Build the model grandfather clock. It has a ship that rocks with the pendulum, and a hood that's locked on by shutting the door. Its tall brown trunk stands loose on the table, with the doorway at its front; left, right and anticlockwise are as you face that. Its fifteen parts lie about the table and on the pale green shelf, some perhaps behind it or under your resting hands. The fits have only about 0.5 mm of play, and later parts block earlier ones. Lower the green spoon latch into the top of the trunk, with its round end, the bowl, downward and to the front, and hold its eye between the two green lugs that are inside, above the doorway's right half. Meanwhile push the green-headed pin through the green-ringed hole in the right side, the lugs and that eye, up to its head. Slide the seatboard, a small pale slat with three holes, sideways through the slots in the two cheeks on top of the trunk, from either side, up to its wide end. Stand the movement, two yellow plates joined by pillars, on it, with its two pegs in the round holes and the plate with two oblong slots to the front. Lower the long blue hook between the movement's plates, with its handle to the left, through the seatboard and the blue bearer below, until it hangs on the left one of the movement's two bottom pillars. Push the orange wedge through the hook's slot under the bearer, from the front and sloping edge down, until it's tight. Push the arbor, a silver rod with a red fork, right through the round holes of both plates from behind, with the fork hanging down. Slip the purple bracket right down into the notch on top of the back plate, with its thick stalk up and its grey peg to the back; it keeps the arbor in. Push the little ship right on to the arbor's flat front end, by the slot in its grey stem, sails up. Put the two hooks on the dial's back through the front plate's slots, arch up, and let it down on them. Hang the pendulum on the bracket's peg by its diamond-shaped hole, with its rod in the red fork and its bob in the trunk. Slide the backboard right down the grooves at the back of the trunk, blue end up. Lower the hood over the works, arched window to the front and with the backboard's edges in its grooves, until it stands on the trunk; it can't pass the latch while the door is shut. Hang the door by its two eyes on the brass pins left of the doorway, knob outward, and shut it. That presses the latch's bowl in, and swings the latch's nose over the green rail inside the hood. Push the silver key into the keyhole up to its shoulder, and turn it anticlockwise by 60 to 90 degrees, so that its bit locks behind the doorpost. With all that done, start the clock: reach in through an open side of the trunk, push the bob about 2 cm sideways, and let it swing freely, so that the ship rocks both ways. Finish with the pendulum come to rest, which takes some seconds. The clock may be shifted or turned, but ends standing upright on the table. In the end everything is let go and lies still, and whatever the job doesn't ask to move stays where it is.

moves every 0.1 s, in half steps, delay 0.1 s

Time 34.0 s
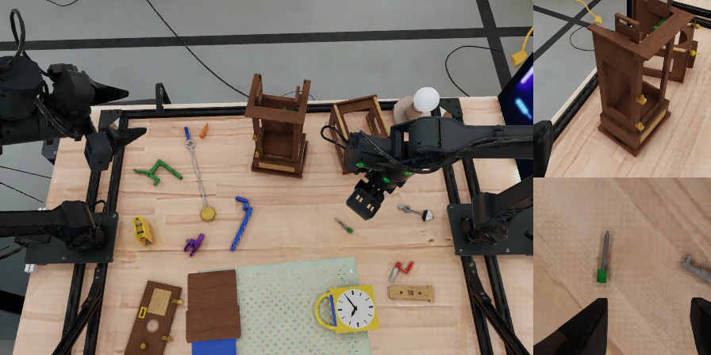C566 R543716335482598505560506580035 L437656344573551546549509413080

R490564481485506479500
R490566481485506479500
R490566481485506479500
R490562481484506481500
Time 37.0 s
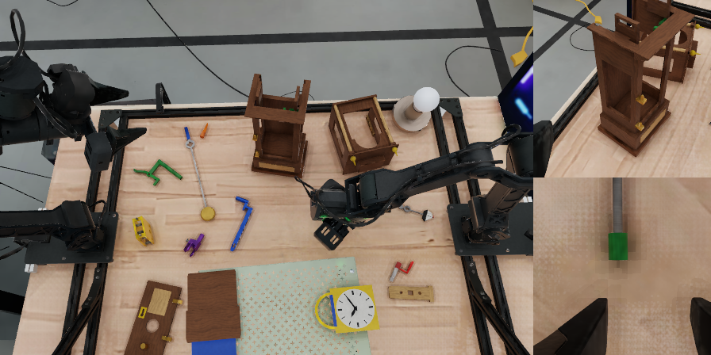C566 R531746330478596517566502575035 L437656344573551546549509413080

R487502506514500514500
R486500507515500517500
R485500505517500518500
R491500505511500511500
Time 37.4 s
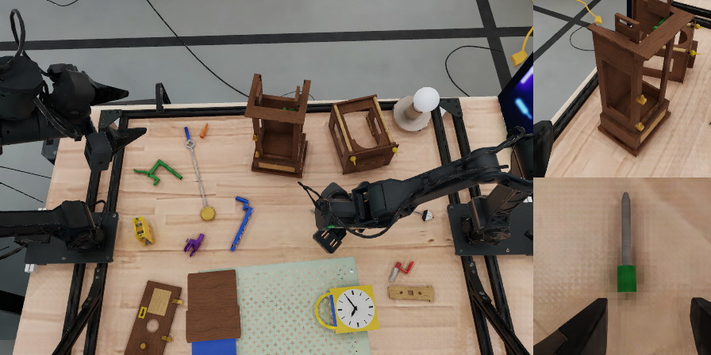C566 R528747331468591526566501576035 L437656344573551546549509413080

R492500503510500508500
R491500505511500511500
R488500504514500514500
R490500504514500514500
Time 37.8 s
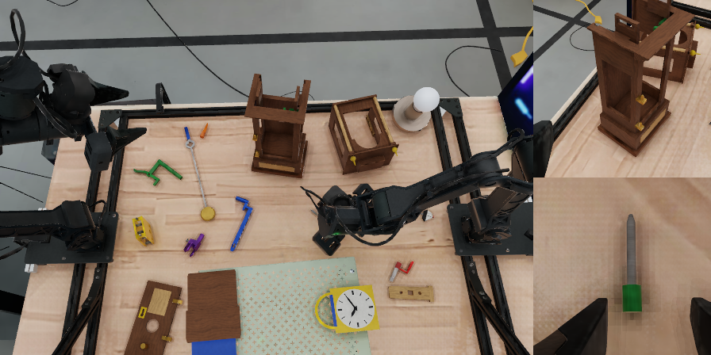C566 R526747332462586533565500576035 L437656344573551546549509413080

R495500502508500507500
hold
hold
hold
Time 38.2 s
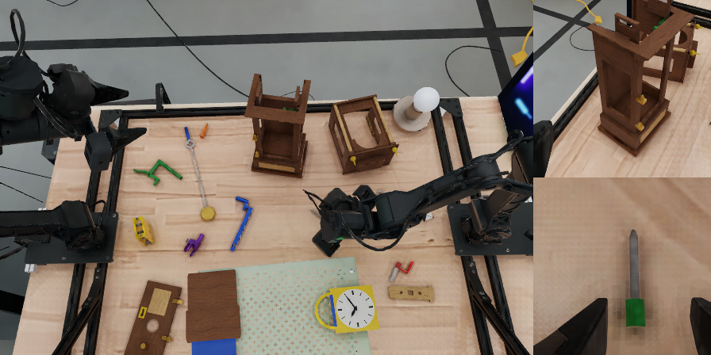C566 R526747333459584536565500576035 L437656344573551546549509413080

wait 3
R499512497504498502494
R500524496504498502494
R502524496504498500492
R501518498502500501495
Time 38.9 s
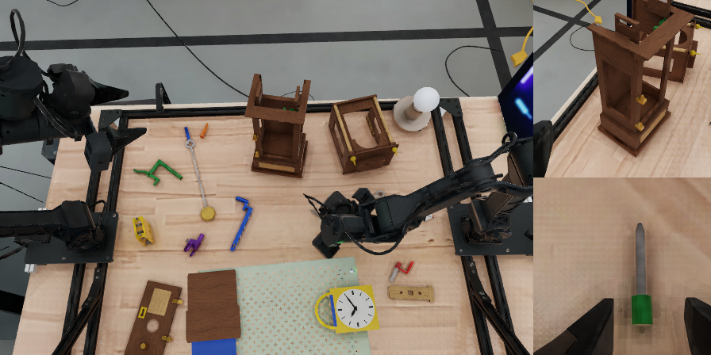C566 R525750332457583537564499576027 L437656344573551546549509413080

R501516498
R501516498502500501500
R503510499
R500508500
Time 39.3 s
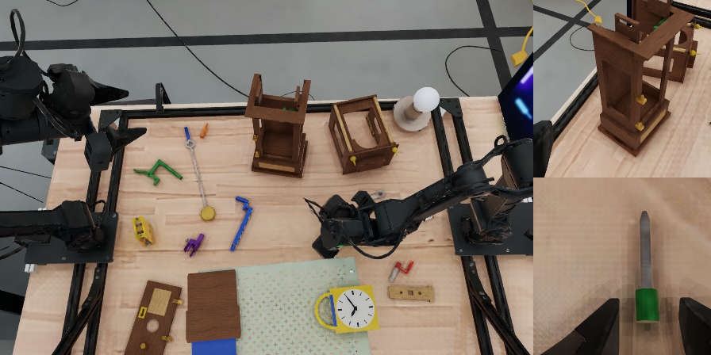C566 R525753331457582538564498577025 L437656344573551546549509413080

R502510501
R502512501
R502510501
R502510501
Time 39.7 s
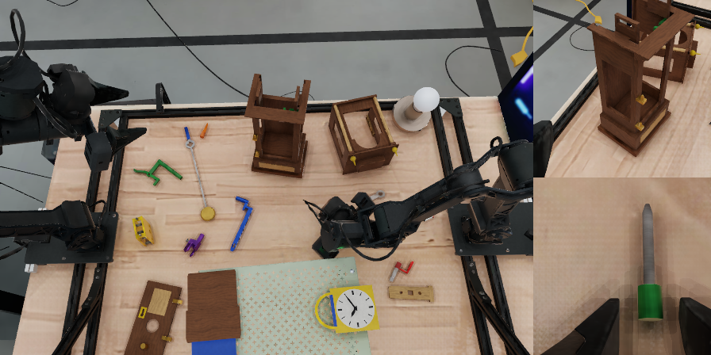C566 R525754331456582538564499577025 L437656344573551546549509413080

R502508501500500500494
R504508502501500498494
R506506500501500498488
R506506500499500497489
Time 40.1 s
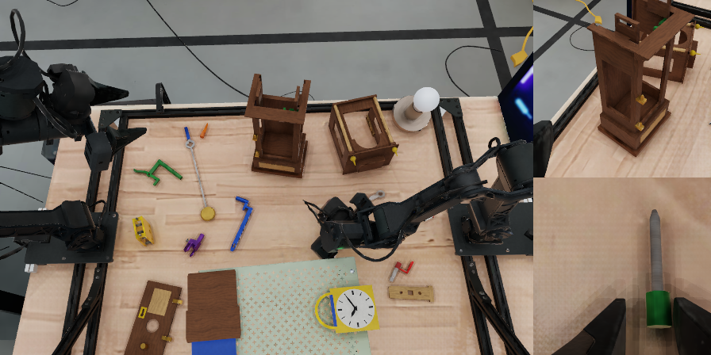C566 R524754331455581538564500577018 L437656344573551546549509413080

R506506500500500496491
R506506502500500496494
R506504502501500498495
R504504500501500498495
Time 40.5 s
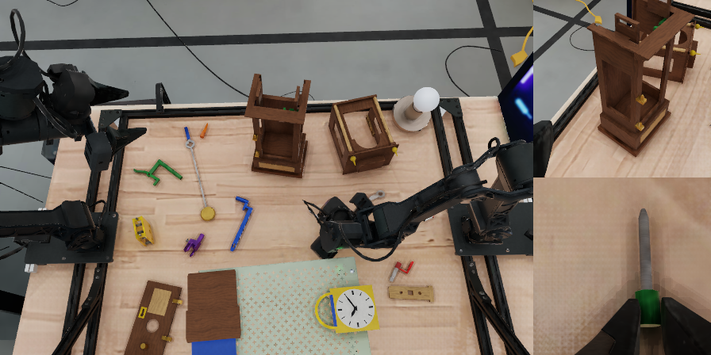C566 R524754331455581538564499577009 L437656344573551546549509413080

R506506500501500498495
R504504500499500497504
R506506500
R504504500
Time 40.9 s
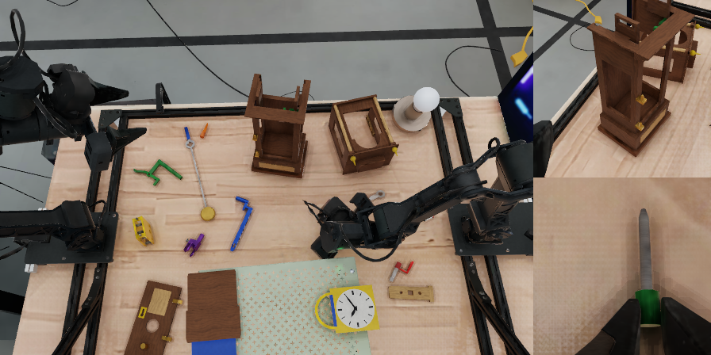C566 R524754331456581538564499577009 L437656344573551546549509413080

R504504500
R504504502
R504504500
R504506500
R504504500
R504504500
R504506500
R504504502
R504504500
R504504500
R504488500 L501532507503508514460
R504474500 L502560512506516528460
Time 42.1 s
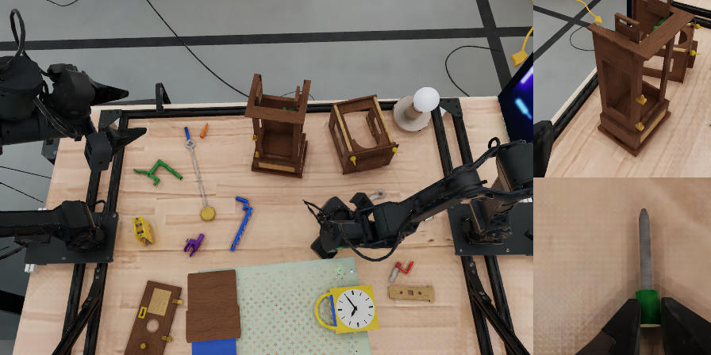C566 R525754331456581538564499577009 L437656345572552546548509413074

R501462507 L501578513505522536467
R495454513 L502578512501522535487
R495470511 L499548508501514520500
R496470509 L501548509501514520500
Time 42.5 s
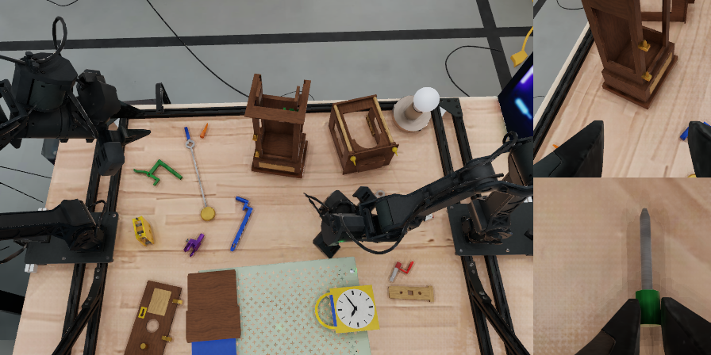C566 R526748333458583538565498576009 L436672347564567537531521407036

R497462512 L499562513500518526500
R497468512 L501550509503516520500
R496486505 L501552509502514522500
R497494501 L502564512500516528500
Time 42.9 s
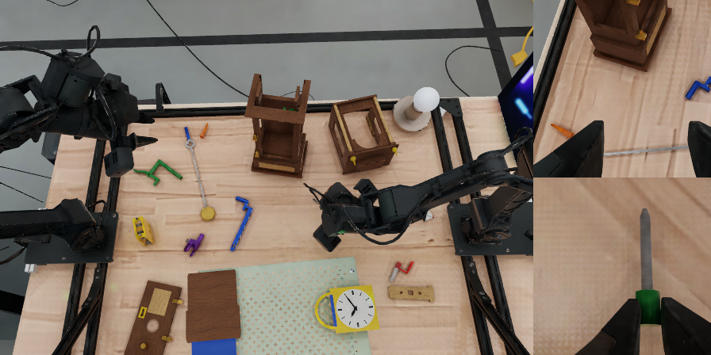C566 R526743335458583538565498576009 L436681349557576531519524405036

R496496498 L498548510501514520500
R496496498 L497550507501516520500
R496496498 L496562509500518526500
R497496501 L499548508502514522500
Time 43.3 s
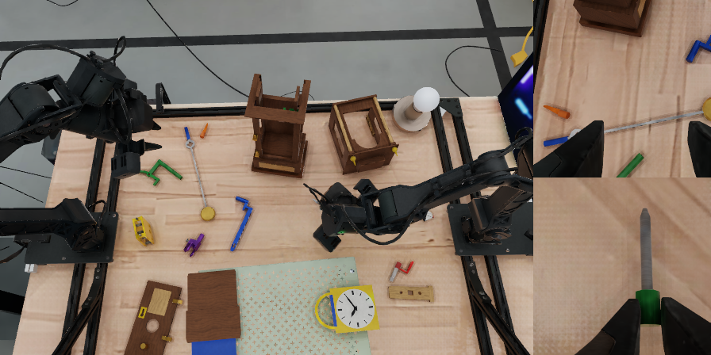C566 R526743335458583538564498577009 L434692351547585524502526404036

R497496501 L499548508502514522500
L498560510500518526500
L496548509501514520500
L497548507501516520500
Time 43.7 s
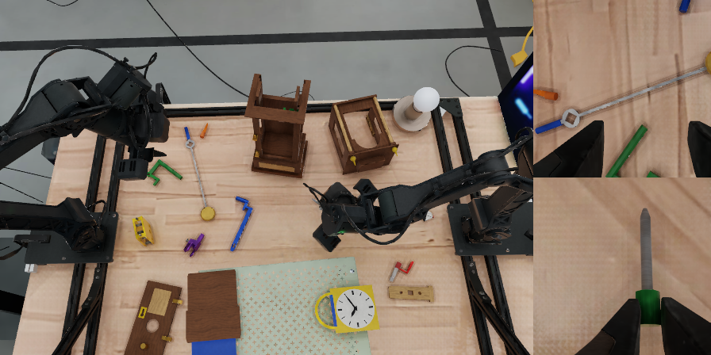C566 R526743335458582538564498577009 L433702353536591520487526404036

L496562509500518526500
L497550507500514522500
L496548509503514520500
L498562510502520527500
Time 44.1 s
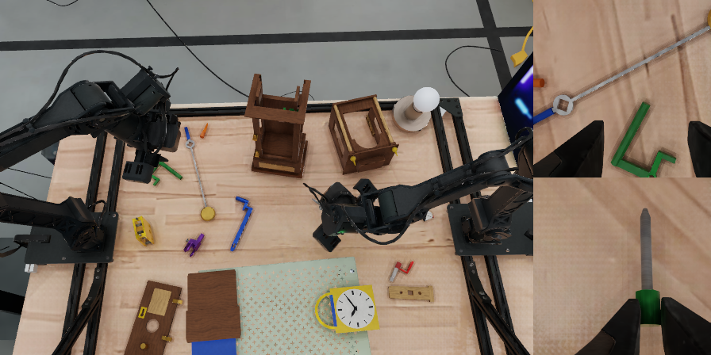C566 R525743335458582538564498577009 L432710355525595518476524406036

L497548507500514522500
L494546509501514520500
L494560510500518526500
L495546507501516520500
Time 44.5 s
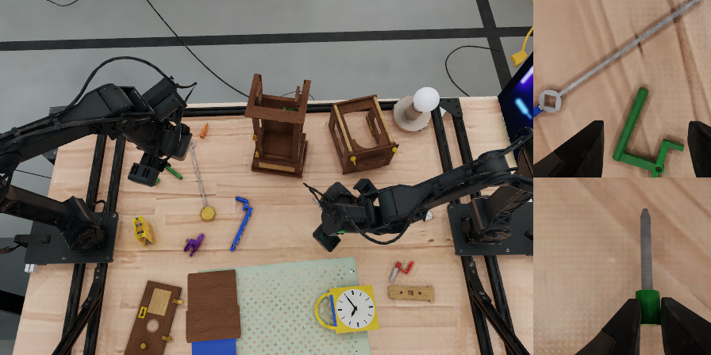C566 R525743335458582538564498577009 L430722358510598516459518411036

L497546507503516520500
L494560509502518527500
L494570510502522531500
L494558509500518526500
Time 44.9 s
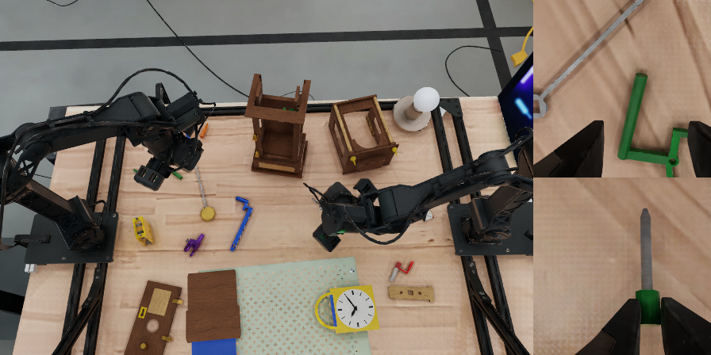C566 R525743335458582538564498576009 L429732360495599516446511417036

L497546507500514522500
L498526504500508511500
L498522504501508509500
L497524503500508511500
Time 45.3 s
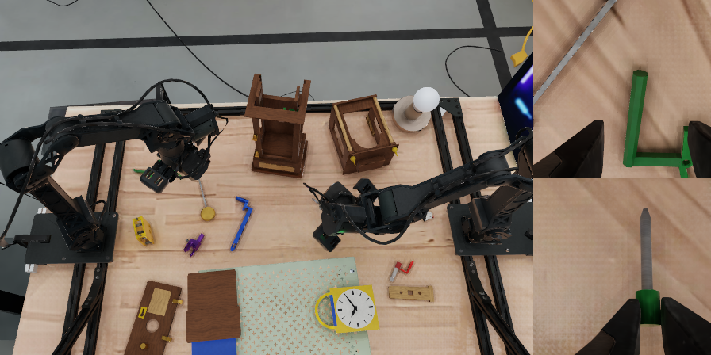C566 R525743335458582538564498576009 L429738361487598517439505421036

L497524503500508511500
L497518501501506507500
L497516501501506507500
L497514501500504506500
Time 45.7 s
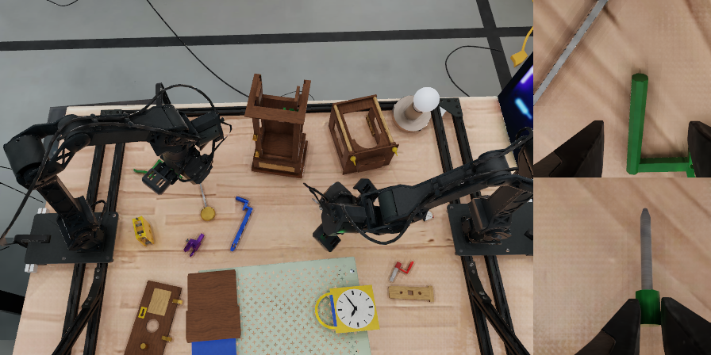C566 R525743335458582538564498576009 L428741362482597518435502424036

L499512502500504504500
L499510502500502504500
L497510501500504504500
L497510501500504504500
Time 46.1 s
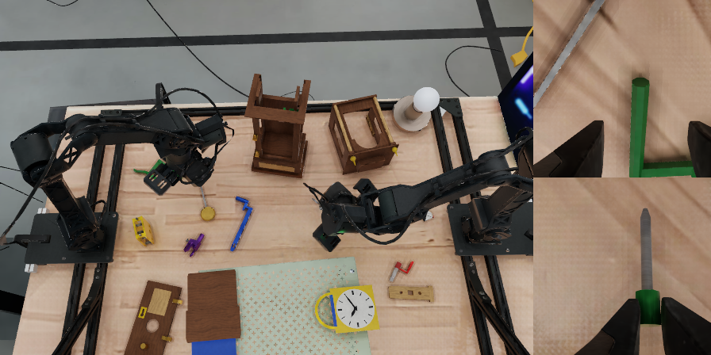C566 R525743335458582538564498576009 L428743362479596519433500426036

L499506502
hold
hold
hold
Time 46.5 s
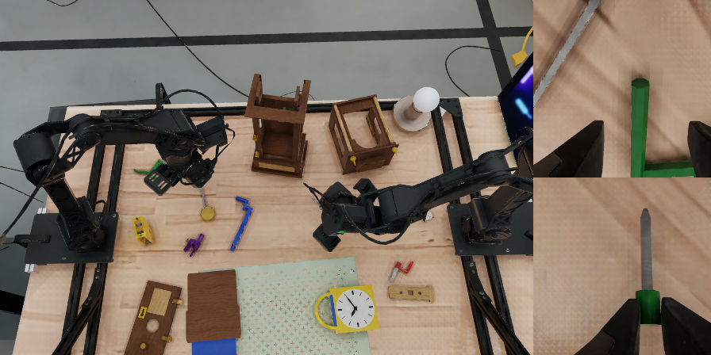C566 R525743335458582538564498577009 L428744362478596519432499427036

L497518503500500500489
L493532506500500500489
L492528503499500502493
L494520504
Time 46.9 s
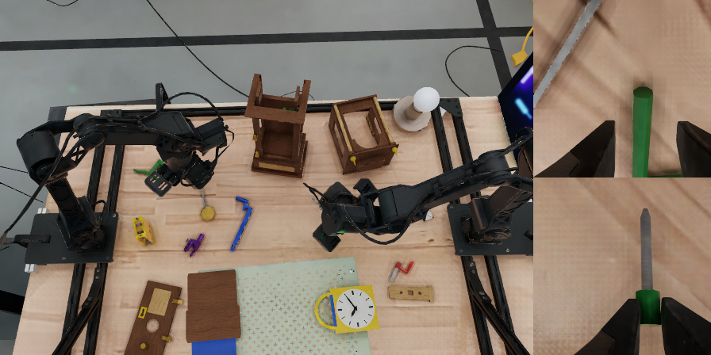C566 R525743335458582538564498577009 L427747363478596519432499427026

L495520502
L495522502
L497514503
L497510501
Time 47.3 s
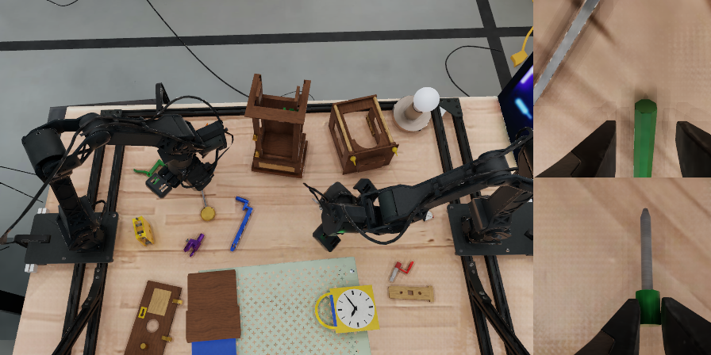C566 R525743335458582538564498577009 L426751364478596519432499427025

L497510501
L496510500
L497510501
L497510501
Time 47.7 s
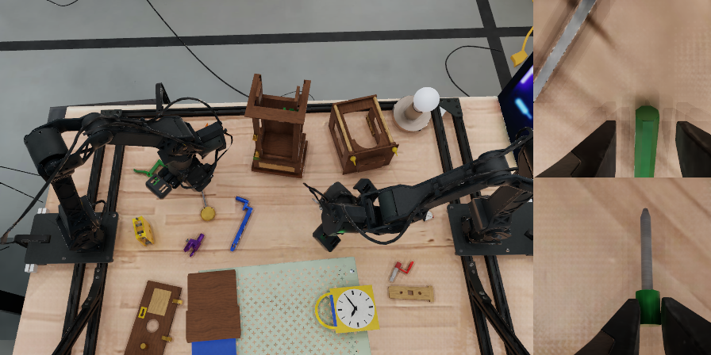C566 R525743335458582538564498577010 L426753364478596519432499427025

L497510501
L496508500
L498504499502500501475
L498502499502500501476
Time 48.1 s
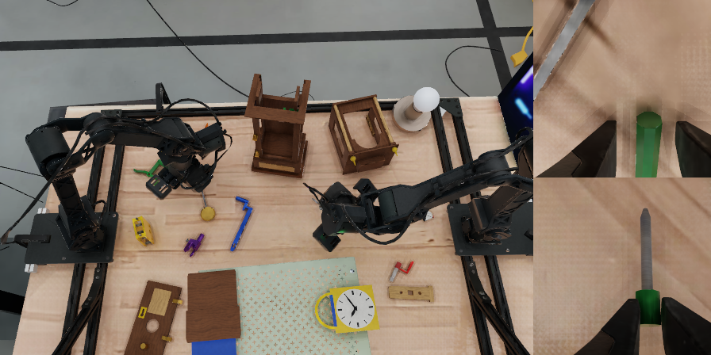C566 R525743335458582538564498577010 L425754364478596520432499427013

L498502499500500500488
L498502499498500499492
L496502498499500502492
L499502497500500500492
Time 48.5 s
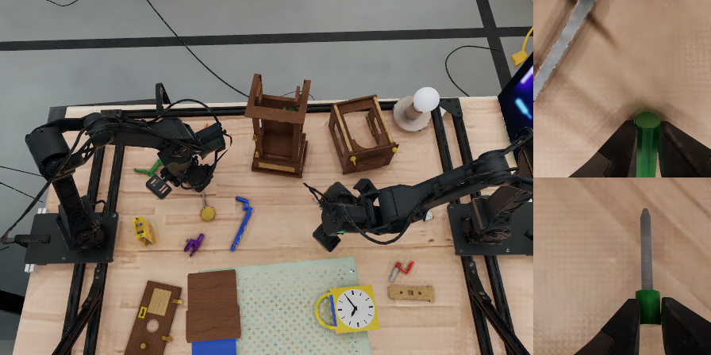C566 R525743335458582538564498577010 L425754364478595520432500427009

hold
hold
hold
hold
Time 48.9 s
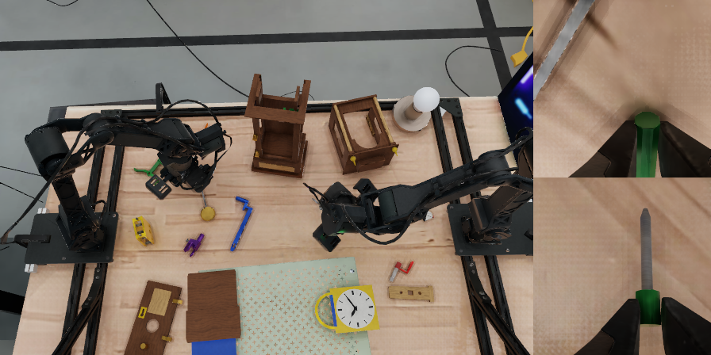C566 R525743335458582538564498577010 L425754364478595521432500427009

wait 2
R501488513513494494500 L498480499
R500478526527488487500 L498458499
R498470532530486484500 L517440500499496493492
R500472528526486483500 L534434501499494487492
R498478521520490487500 L537440500500494485492
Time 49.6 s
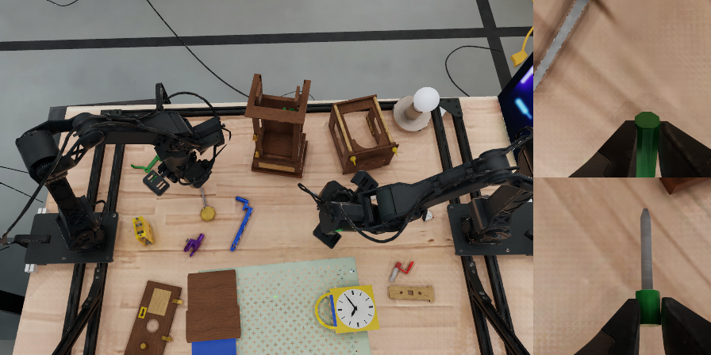C566 R525737340461579548556479580010 L428745364481596519433501425009

R497478518520490487500 L542448498497490480492
R495472517522488487500 L550448499497488475492
R495472517520488487500 L552450499497488475492
R494470515520490487500 L549446496496490477492
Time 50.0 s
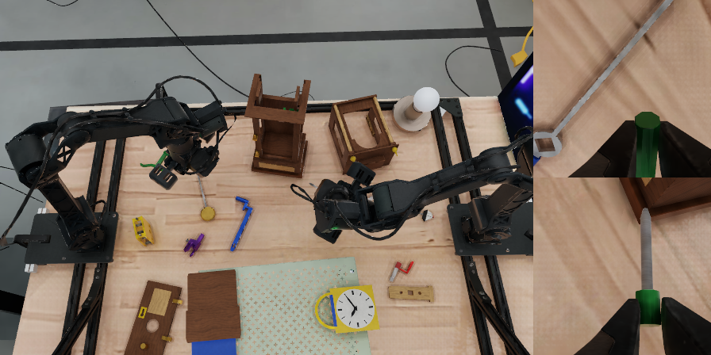C566 R524732343464575556546462580010 L437736363494599516440509421009

R492466514520490487500 L549444492495490476492
R492466514522488487500 L547442491495490476492
R491466511522488487500 L542440491495490476492
R489464511522488487500 L542436491493490475492
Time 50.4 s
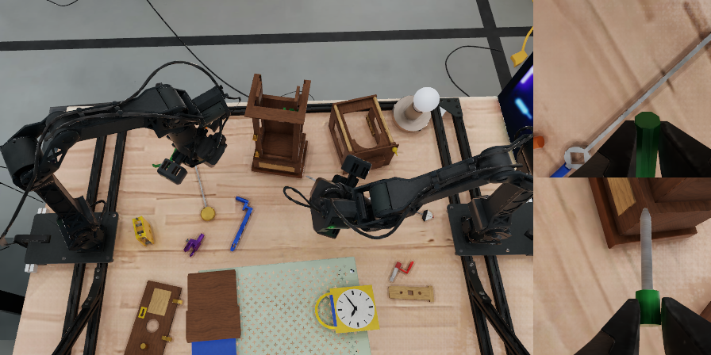C566 R522726346465569563536448577010 L446726361507599513447515416009

R489462511520490487500 L542436491493492475492
R488456513526486485500 L546422488490490470492
R486448514528482483500 L550408488490488466492
R485444516531482482500 L549398492486488464492
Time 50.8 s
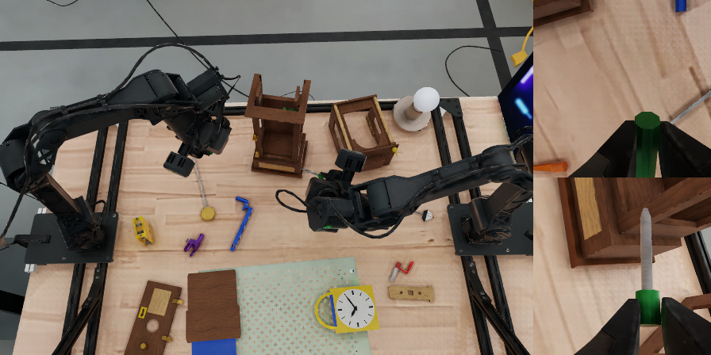C566 R520718348465563570525434571010 L454714359523597508456518412009

R485442516533484483500 L547396495486488464492
R488440514534484481500 L542394502486488464492
R488440513534484481500 L540396508486488464492
R491438511534486481500 L536396519487490462492
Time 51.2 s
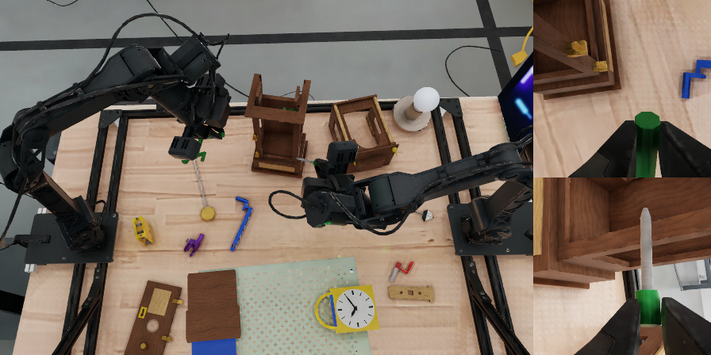C566 R516705350462549579505416555010 L465692359548588502470519406009

R493436508533488483500 L533398524487490462492
R494430500534488481500 L538402528489494463492
R495426496535490482500 L544406531490496461492
R499422487536492480500 L554418533490500461492
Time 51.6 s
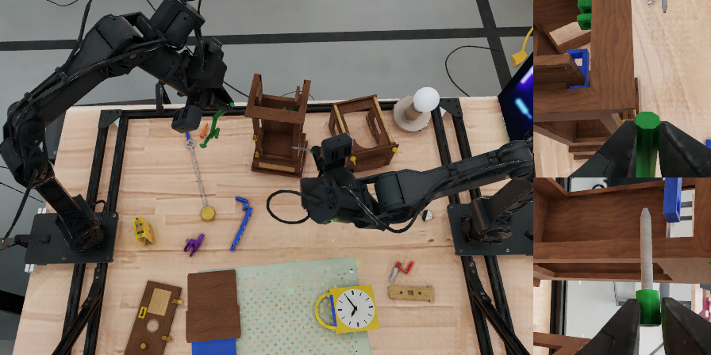C566 R514694350460537584491407536010 L472676363566575499479517404009

R503418482534494479500 L563426530490502461492
R502450486520496489500 L567446525492506467492
R500482496508498497500 L567460521495508470492
L560472516495510476492
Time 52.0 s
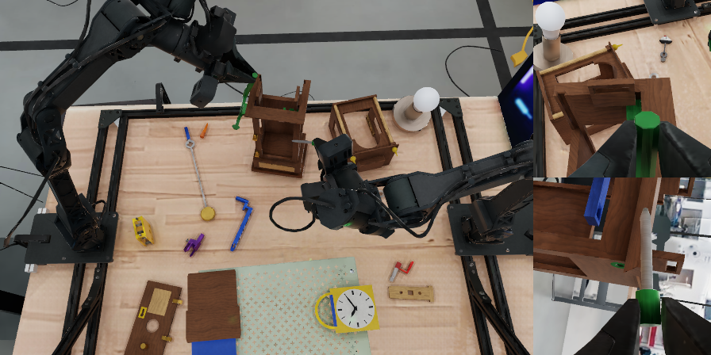C566 R514682347459524588481403518010 L488664369583555493481515403009

L557474523493508475492
L558474532492506473492
L553478534493504475492
L540494546491498479492
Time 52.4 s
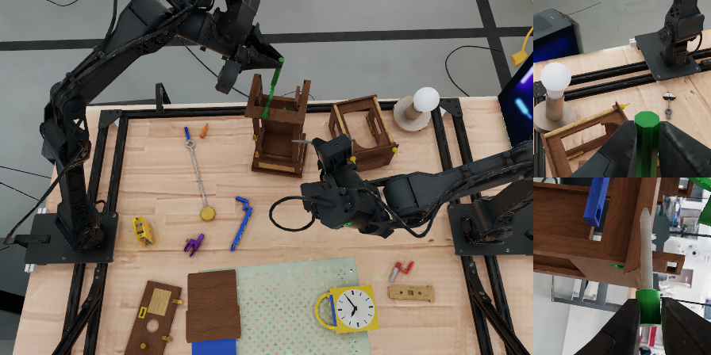C566 R514682347459524588480404517010 L500661375591539486480513403009

L530508560488494482492
L523514561487492484492
L512532535493496491492
L504546510
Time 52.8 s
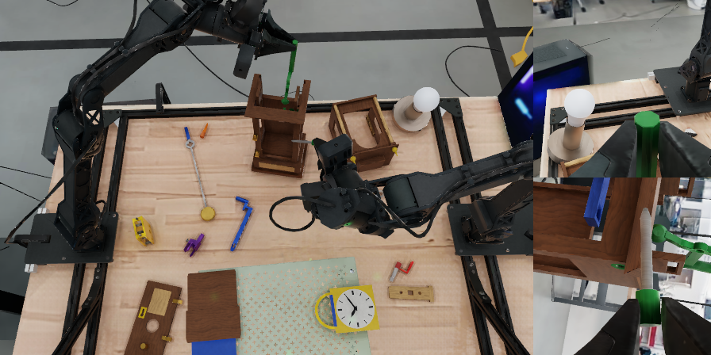C566 R514682347459524588480404517010 L505664385595529488486507401009

L501546503
L499536502
L499524502
L498516495
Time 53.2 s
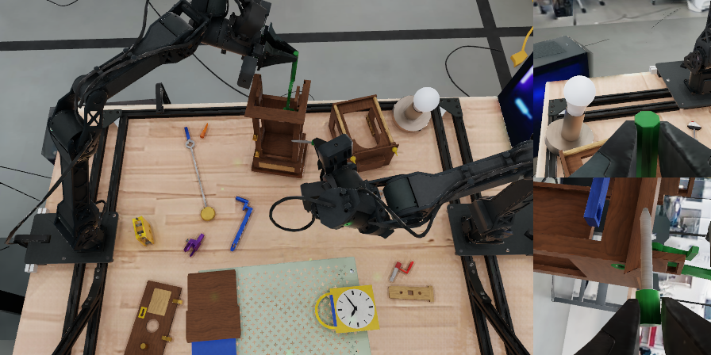C566 R514682347459524588480404517010 L505673385595529488485507401009

L496510490
L496508488
L498508488
L499506493
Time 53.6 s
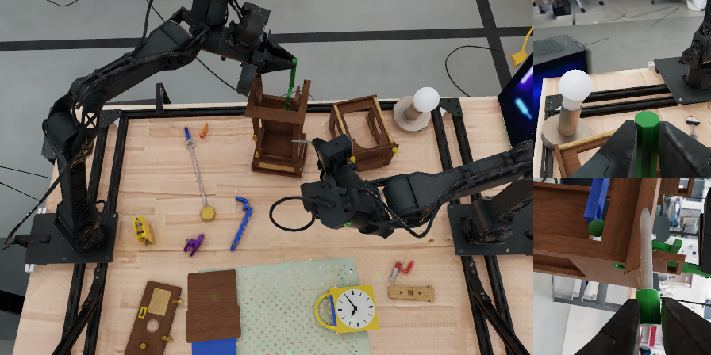C566 R514682347459524588480404517010 L505676383595529488485507401009

L498504495
L496502494
L496502494
L498504495
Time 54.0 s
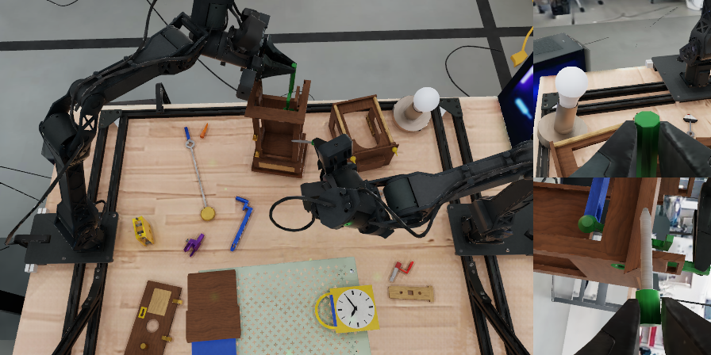C566 R514682347459524588480404517010 L504678382595529488485507401009

hold
L500496500
L500496500
L500494500
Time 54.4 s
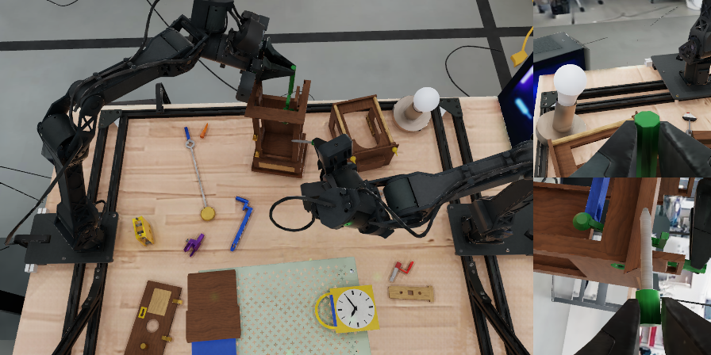C566 R514682347459524588480404517010 L504678382595529488485507401009

hold
hold
L497496501499498493492
L494498504497496486492
L494500500497498490492
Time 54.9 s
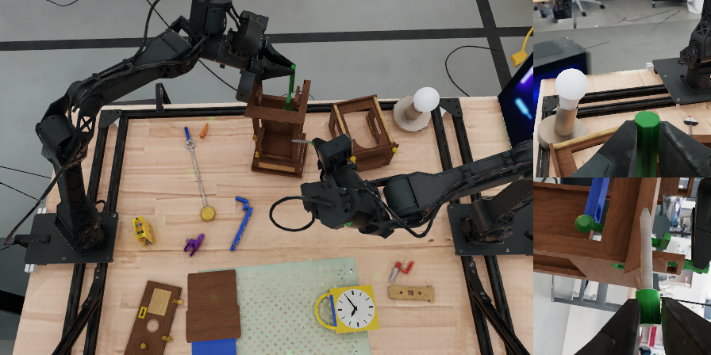C566 R514682347459524588480404517010 L504677382596524489487507401009

L497502492
L498500488
L498502488
L497502490
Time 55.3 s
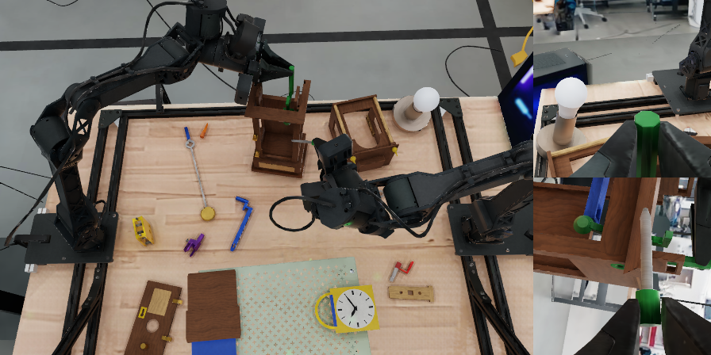C566 R514682347459524588480403518010 L504677380597523489487507401009

L499502493
L499502491
L497502490
L499500493
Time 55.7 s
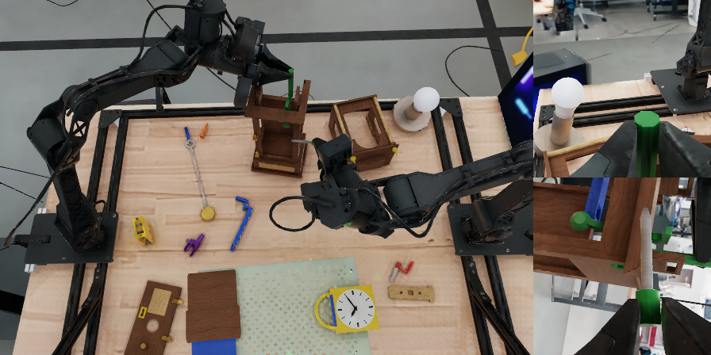C566 R514682347459524588480403518010 L503677379597523489487507401009

hold
hold
hold
hold
L499502502
L499502502
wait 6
R527496513499498508500
R554490526500498517500
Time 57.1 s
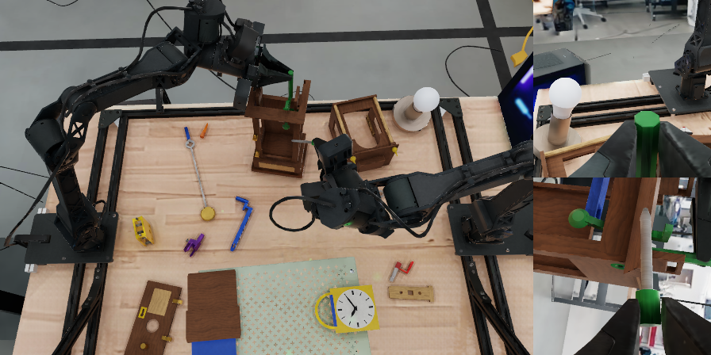C566 R515681348459524588482403518010 L503677378597523489487507401009

R550490527502498516500
R536510534499500513500
R531528545498500510500
R525532545499500508500
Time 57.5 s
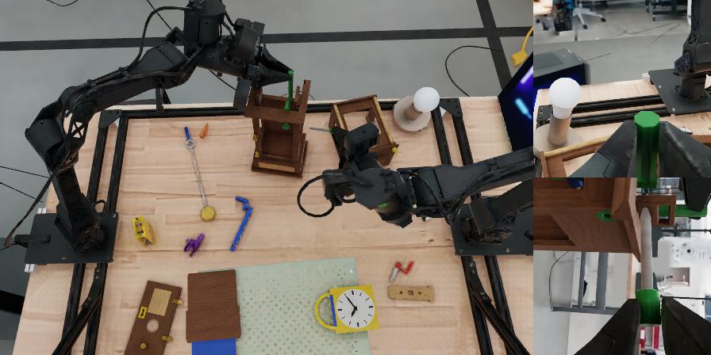C566 R525683356456520588493402519010 L503677378597523489487507401009

R515528536499496508500
R509526532496496509500
R506526528497498507500
R504520521498498506500
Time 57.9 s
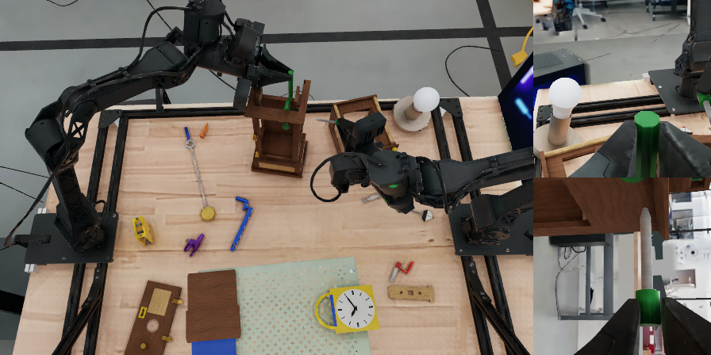C566 R527688363454519587498402520010 L503677378597523489487507401009

R503510514
R493504506
R486502503499500502500
R483500504
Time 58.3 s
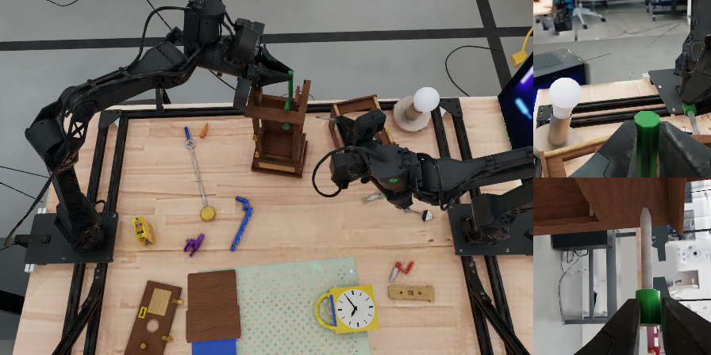C566 R526689365453519586499402521010 L503677378597523489487507401009

R487500506
R490500504
R490500503
R488500502501498503500
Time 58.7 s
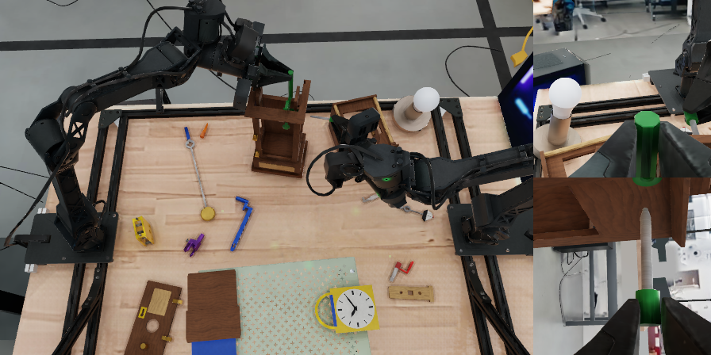C566 R524689365453519586500402521010 L503677378597523489487507401009

R488500502
R495500502
hold
hold
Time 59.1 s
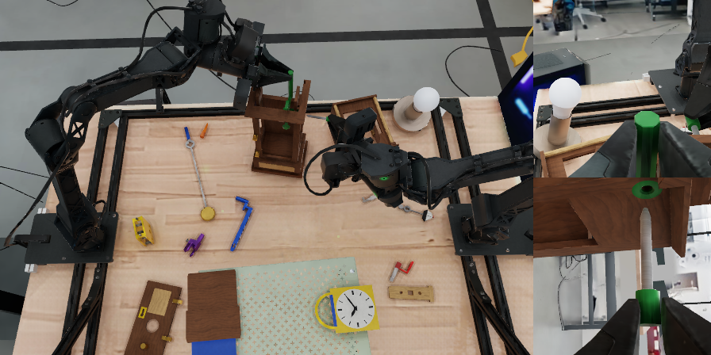C566 R523689365452518586500402521010 L503677378597523489487507401009

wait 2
R501500503498500499500
R501498503494500498500
R496498500
R491498501
